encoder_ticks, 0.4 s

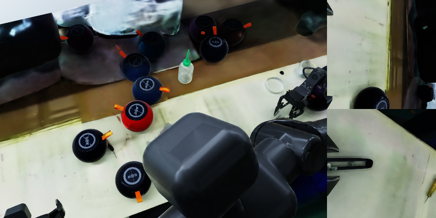R joints 41 -64 -17 -44 -13 -67 84, 105 -585 28, -2 52 -85, 100 4 -1, 37. L joints 24 9 23 -152 -18 69 -54, 364 327 157, 79 -22 -58, -28 -96 -2, 107. Camera 5 133 1020, 38 -32 -87, -64 -77 0
2510,1321,1857,1546,1895,1284,3006,37,2322,2146,2315,324,1845,2838,1435,107

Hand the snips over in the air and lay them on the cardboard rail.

2496,1345,1863,1530,1956,1294,2961,32,2322,2146,2315,324,1845,2838,1435,107
